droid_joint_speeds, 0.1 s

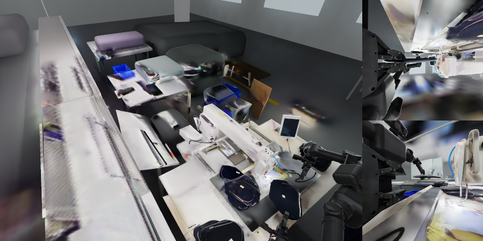R joints -35 -58 45 -87 -69 80 82, 284 -174 153, -34 94 -6, 0 -7 -100, 52. L joints 113 68 59 -121 109 28 -64, 166 243 189, 38 -93 0, 1 1 100, 11. Camera 65 1183 1529, 66 -40 -64, -52 -85 0

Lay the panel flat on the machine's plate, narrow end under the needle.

[-0.23, 0.03, 0.41, 0.17, 0.44, -0.29, 0.73, 0.50, -0.15, 0.68, 0.38, 0.37, -0.09, 0.60, 0.03, 1.00]
